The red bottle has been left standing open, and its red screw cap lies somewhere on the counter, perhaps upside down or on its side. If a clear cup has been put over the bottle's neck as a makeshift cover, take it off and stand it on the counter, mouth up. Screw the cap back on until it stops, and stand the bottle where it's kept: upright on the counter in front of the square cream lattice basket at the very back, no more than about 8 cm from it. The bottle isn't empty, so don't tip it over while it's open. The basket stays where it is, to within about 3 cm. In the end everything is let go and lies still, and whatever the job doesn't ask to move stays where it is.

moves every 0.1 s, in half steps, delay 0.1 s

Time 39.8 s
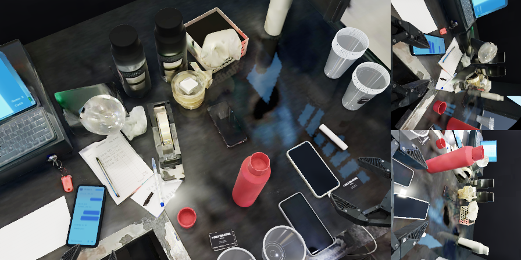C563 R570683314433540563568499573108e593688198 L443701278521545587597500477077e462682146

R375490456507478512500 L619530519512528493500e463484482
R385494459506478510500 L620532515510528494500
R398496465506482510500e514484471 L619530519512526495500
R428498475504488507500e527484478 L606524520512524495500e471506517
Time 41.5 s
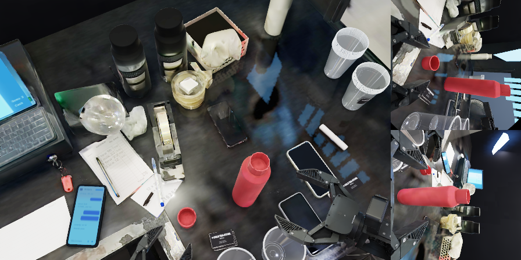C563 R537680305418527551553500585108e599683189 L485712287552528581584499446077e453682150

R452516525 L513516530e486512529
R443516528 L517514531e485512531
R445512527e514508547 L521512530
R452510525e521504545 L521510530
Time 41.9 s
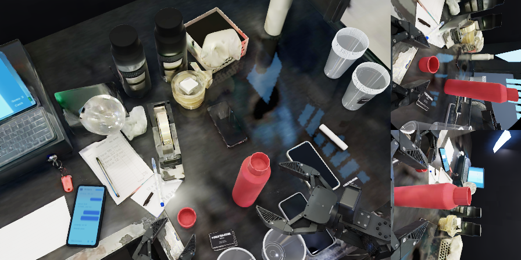C563 R528683311419527552554500584108e603684197 L488716292552528581584499447077e452685155

R469510517 L517508529
R477504510 L514508524
R488502505 L510506517e485504519
R495500503e520492510 L507504512e479500515
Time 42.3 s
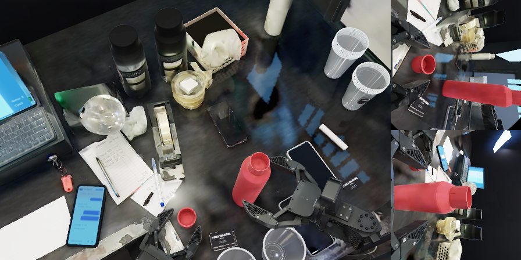C563 R522685314418527551553500585108e606685203 L491717298552527581585499447077e453687160

R499500502502502499460e523492508 L505502505499502502460
R500504500501500498460 L504502501499500502460
R499504498498498499460 L500500500500500500464
R498500499500500500460 L500500500500500500482
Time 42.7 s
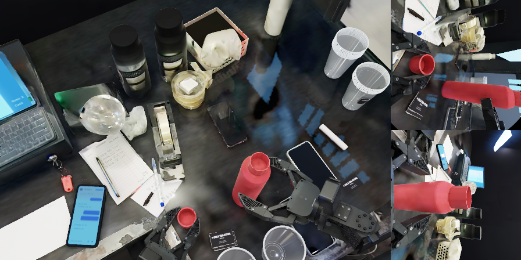C563 R522685314419527551553500585081e608684204 L492718299551528581584500446048e451687162

R499500502500500500472 L500500500500500500487
R500500500500500500483 L500500500500500500487
R500500500500500500484 L498500499500500500487
R500498500500500500485
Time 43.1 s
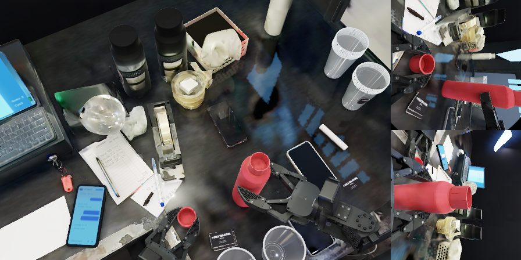C563 R522685314419527551553500585061e608684204 L492718299552528581584500446046e451687162

R498500499500500500485
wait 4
R500498500 L500486500
R500496500 L500472500
R500492500 L502442501505502503490
R500490500 L502420501508504508490
R499484502e516494510 L501400502521508522490
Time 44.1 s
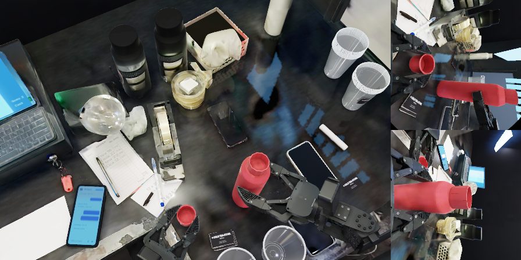C563 R522685314419528551553500585061e608684204 L492710299552528581584502446046e449687162

R499480502e517494513 L501390504531510531490
R499476502 L505392503539516539490
R499470502 L507396504547520548490
R493472504 L507402506549520550490
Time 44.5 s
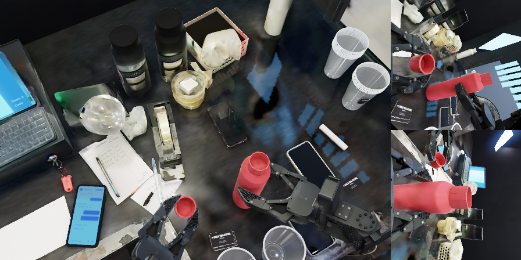C563 R522684314419529551553501585061e610683206 L491689300553521582574535443046e439684164

R486476505 L507406506549518550490
R475480502 L506408508551516551490
R467482500 L508412508551514551490
R463482500 L508418510551512551490
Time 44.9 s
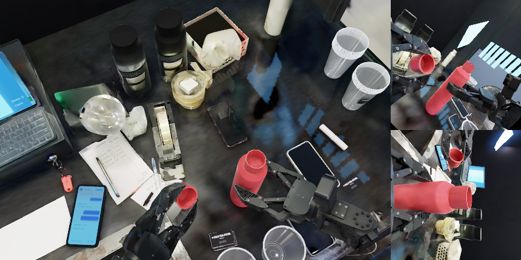C563 R519683314419529552554500584061e609684208 L492671301557513582546577456046e427679170

R461484500e496504522 L507420512553510549490
R461484500e496504522 L507426514553510549490
R461488498 L507432514551508549490
R463490500 L506442516553504549490
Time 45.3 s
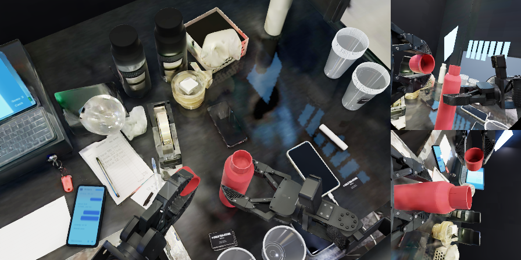C563 R512682314419528551554500584061e607685212 L493655304560503580510599489046e418674178

R462488502 L508452517553504549490
R460488502 L509464519552502547490
R458486501 L508468523554500547490
R456486501 L509478519554500547490
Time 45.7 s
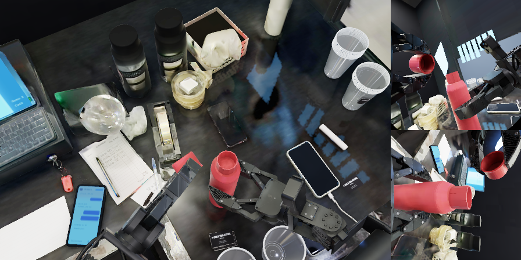C563 R505683314419529551554500584061e604687215 L494645307562494579474592528046e414671186

R454486502 L509482519554500545490
R454486502 L510494517555496543490
R456486503e486504529 L509502515555494543490
R460486502e490502528 L509512513553492543490
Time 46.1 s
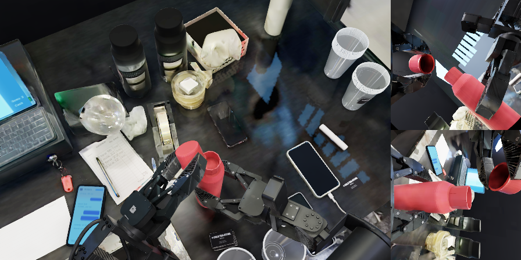C563 R497683314419529551554500584061e600689218 L496642311564485576448564557046e413670190

R465488501 L507516512555490542490
R475488502 L510518509548492536490
R483486502 L508520508539494531490
R491486504 L505514505527496522490
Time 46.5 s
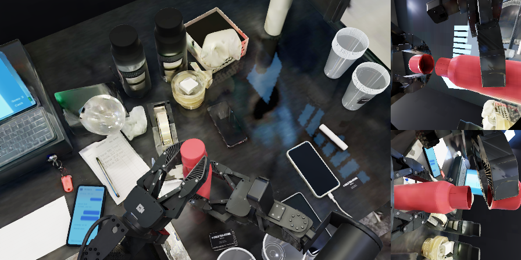C563 R491683314419529551553500585061e598689223 L497645313565475571430514570046e417674192

R495486503e510496511 L503506505519496513490
R499486504e511496511 L504502501509498504490
R499486504 L504500501
R499486504
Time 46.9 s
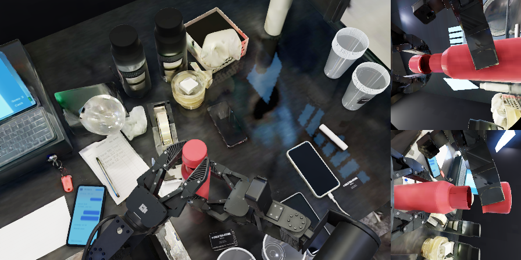C563 R490683314419529551553500585061e598689224 L497647314566473570427500569046e419675193

R497486503
R497486503
R499486504
R499486504
R499486502
R499486502
R499486502
R499486502
R499486502 L501504498
R499488502 L501510498
R499492502 L499514498
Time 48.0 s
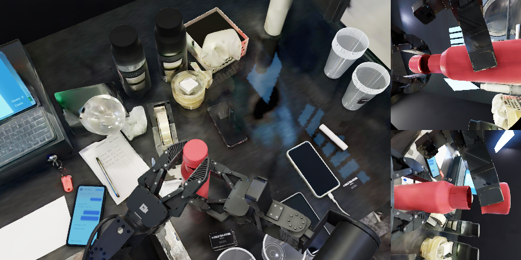C563 R490682314419528551553500585061e598689224 L498647314566472570427500569046e419675193

R499494502 L499516498
R499494502 L499516498
R499494502 L501516498
R499494502 L501516498
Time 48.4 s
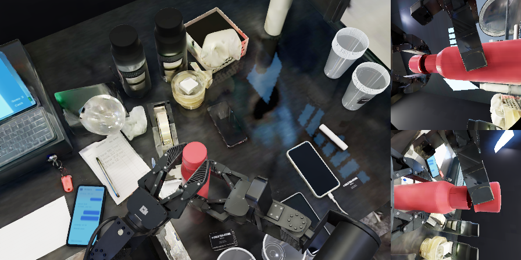C563 R490682314419528551553500585061e598689224 L497649314566472570427500569046e419676192

R499496502 L501516498
L500516500
L500516500
L500520500
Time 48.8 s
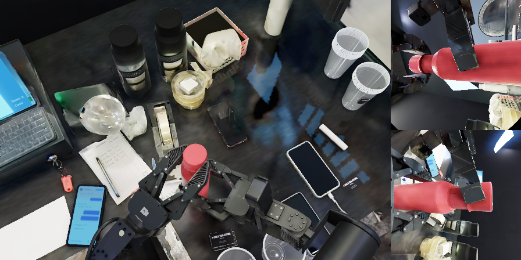C563 R490682314419527551553500585061e598689224 L497651313566471569427500569046e420676192

L500522500
L500518500
L500514500
L500516500
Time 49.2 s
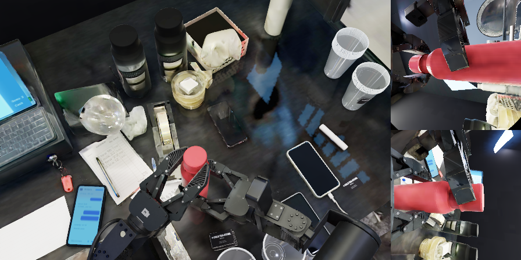C563 R490682314418527551553500585061e598689224 L498654314566472570427500569046e421677191

L501516498
L501516498
L500514500
L500516500
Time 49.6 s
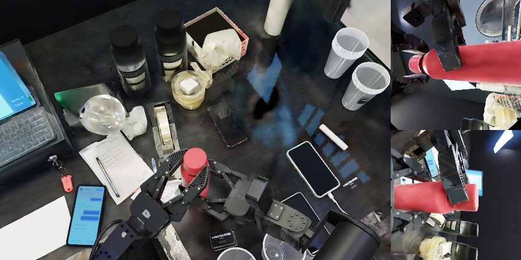C563 R490682314419527551553500585061e598689224 L498656314566472570427500569046e422677191

L501518498
L499520498
L500524500
R501496502 L500500500500500500490
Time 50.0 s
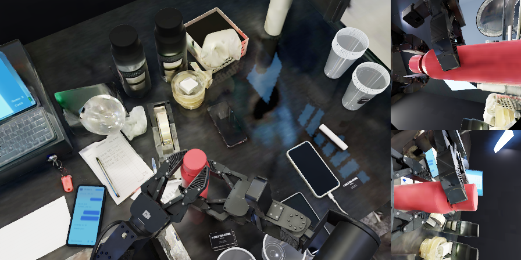C563 R490682314419528551553500585061e598689224 L497657313566470569427500569046e422678191

R499494502 L500500500
R500494500
R500494500
R500496500
R500496500 L500502500500500500540
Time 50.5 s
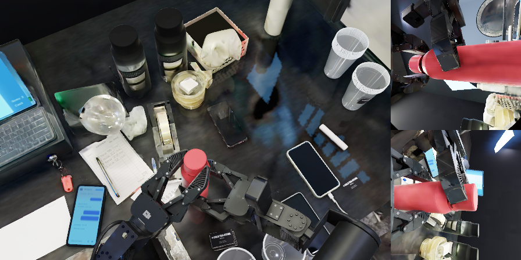C563 R490682314419528551553500585061e598689224 L498657314566470569427500569046e423678191

R500496500 L500502500500500500540
L500502500500500500538
R499498498 L500502500500500500520
L500502500500500500508
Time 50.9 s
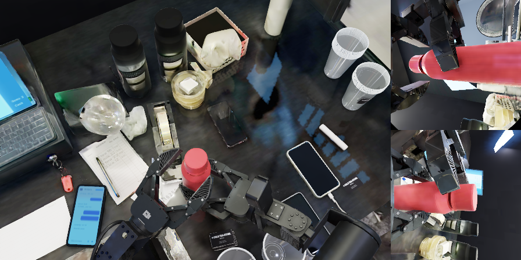C563 R490682315419527552554500584061e598689224 L498657313566471569428500569082e423678191

hold
hold
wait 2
L495494495
L490488489
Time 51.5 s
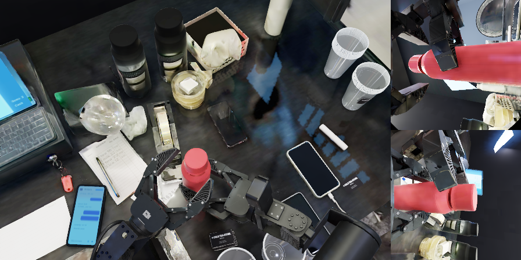C563 R490682315419527552554500584061e598689224 L498657313566471569428500569090e422678191

L478472480
L468462471498500499500
L467458467484502498500
L469460467472504495500
